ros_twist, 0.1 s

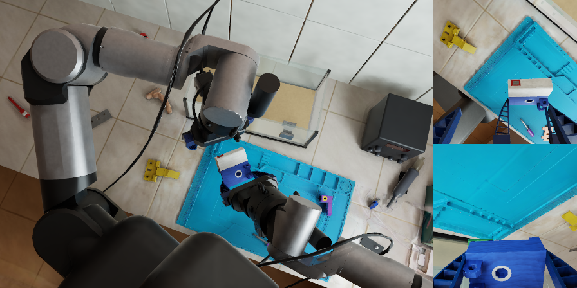R 295 76 109, 17 53 -83, -88 46 11, 78. L 307 163 248, -10 5 -99, 88 -46 -11, 93. Camera 127 12 1055, 21 17 -96, 64 -77 0

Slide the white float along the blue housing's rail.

right_twist: {linear: {x: 0.000, y: 0.000, z: 0.000}, angular: {x: 0.00, y: 0.00, z: 0.00}}
right_gripper: {position: 0.037}
left_twist: {linear: {x: -0.012, y: -0.020, z: -0.042}, angular: {x: -0.23, y: 0.14, z: -0.14}}
left_gripper: {position: 0.092}
